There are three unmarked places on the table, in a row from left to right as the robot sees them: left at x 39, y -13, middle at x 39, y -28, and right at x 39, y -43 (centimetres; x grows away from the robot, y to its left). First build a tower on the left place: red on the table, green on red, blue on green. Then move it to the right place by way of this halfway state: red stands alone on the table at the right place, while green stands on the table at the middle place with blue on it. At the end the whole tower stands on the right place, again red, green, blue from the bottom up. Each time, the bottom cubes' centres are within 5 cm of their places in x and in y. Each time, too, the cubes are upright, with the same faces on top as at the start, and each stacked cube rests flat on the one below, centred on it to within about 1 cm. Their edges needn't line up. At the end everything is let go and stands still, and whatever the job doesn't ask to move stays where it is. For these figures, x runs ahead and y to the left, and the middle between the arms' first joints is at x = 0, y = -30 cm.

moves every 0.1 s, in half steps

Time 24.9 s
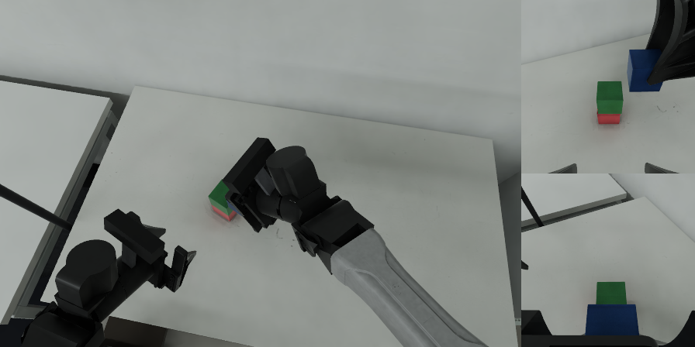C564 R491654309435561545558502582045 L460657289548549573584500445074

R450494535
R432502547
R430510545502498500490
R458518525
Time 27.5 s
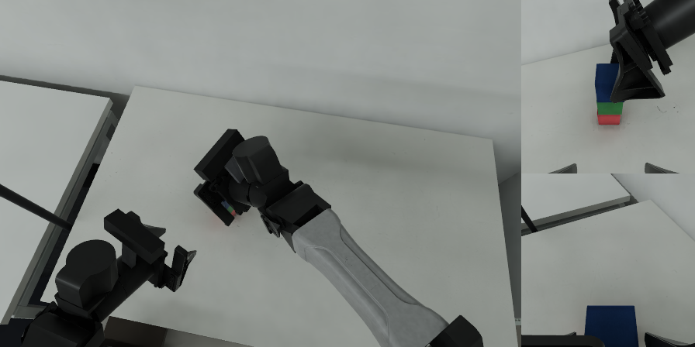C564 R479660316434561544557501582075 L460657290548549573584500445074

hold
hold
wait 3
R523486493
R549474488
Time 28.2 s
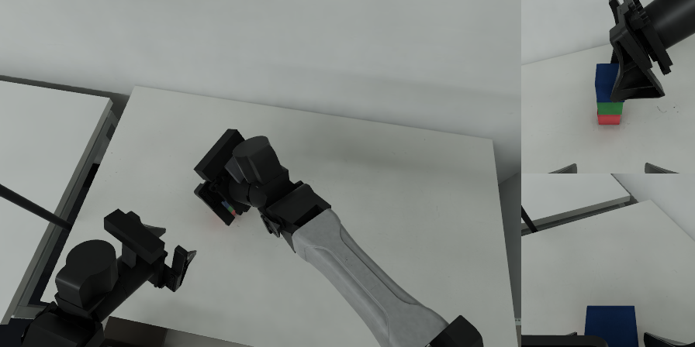C564 R479660316434561544557501582073 L460657290548549573584500445074

R588456464500502500500
R624438446500504502500
R644432434502520502500
R643434432504532501500
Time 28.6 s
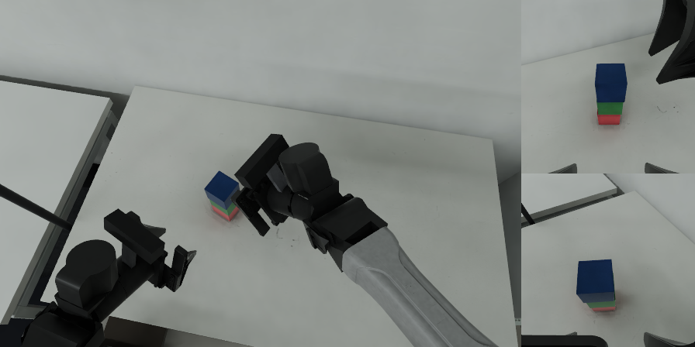C564 R500652308439562548563502577073 L460657290548549573584500445074

R644452438502546500500
R652468455500558498500
R660480463497564496500 L509506516
R675486468495570495500 L521512532
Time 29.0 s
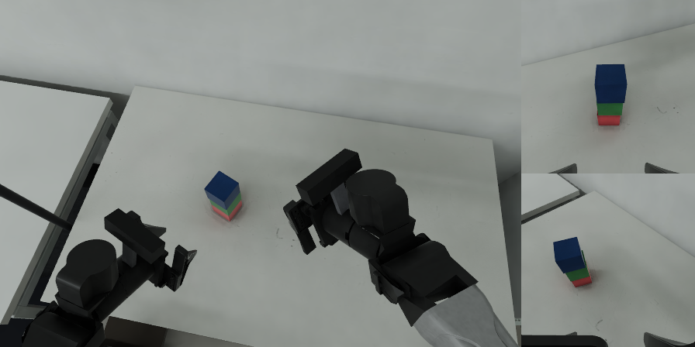C564 R522643300454561564581501558073 L461657290548549573583501445074

R678490462491572496500 L539524561
R676492454489570496500 L551528581
R675494448487570497500 L561524600505498497500
R674500442485568497500 L566508611511496494500
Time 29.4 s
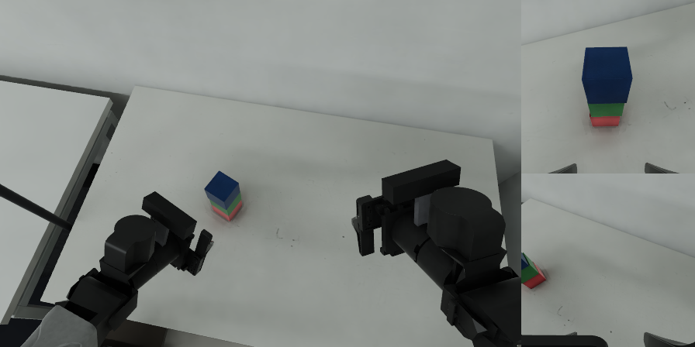C564 R547638296477561575596501529073 L467669297546558567583499443074

R673502440483568497500 L567482617520496488500
R671506436481566498500 L564474615524496487500
R653508440484554499500 L552480594520496488500
R635506444485542499500 L544490575516496491500
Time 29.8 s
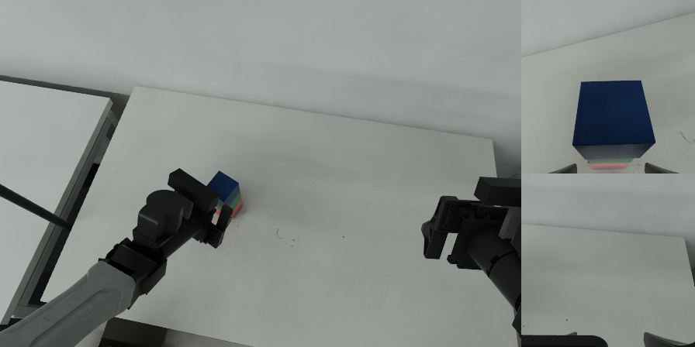C564 R578635289508565575599500490073 L476673312547554570583500444074

R599500455490524500500 L532492555513496491500
R570496465492510502500 L527492543511498494500
R532494479 L519486533509498494500
R508494488498494500500 L514480528507498494500
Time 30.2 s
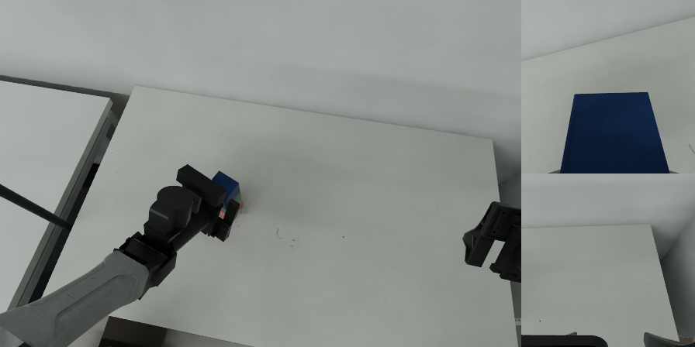C564 R591634284517568572597500477073 L479675315548552571583501444074

R493498493500492500500 L511478524507498494500
R491498496500492500500 L508480521505498495500
R493498495500494500500 L508484519504498497500
R493500495500494500500 L508486517
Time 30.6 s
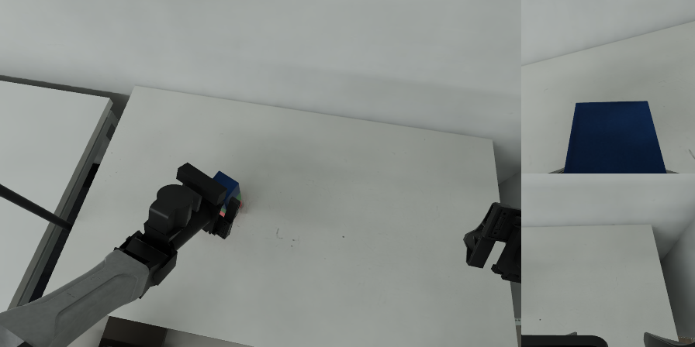C564 R591634284516568572598500479073 L479674317548550572583501444074

R495500495 L505488515
R495500497 L501496506
R498504498
R498506498 L498506498
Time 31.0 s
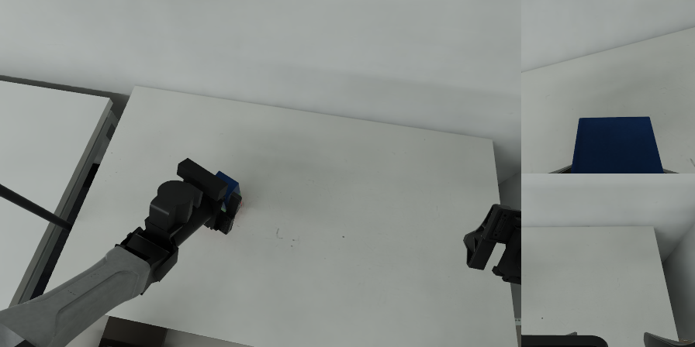C564 R591633284515567573598500480073 L480672318548549573583500445074

R500506498 L498504498
R500506500 L500504498
R500506500
R500506500
R500506500
R500504500
R500504500
R500506500 L500502498500500500460
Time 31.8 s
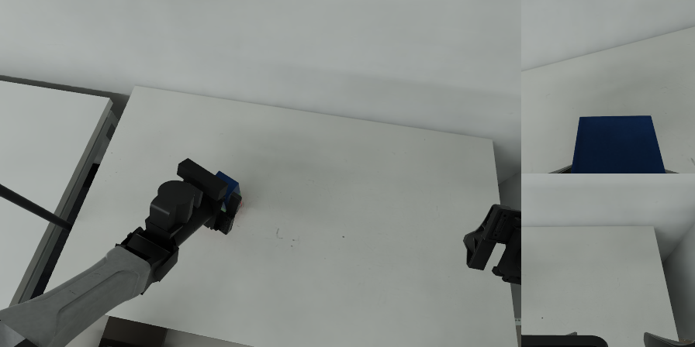C564 R591634284514567572598500480073 L480673318548549573583501445067

R500504500 L500502498500500500460
R500504500 L500502498500500500460
L500502498500500500460
L500502498500500500460
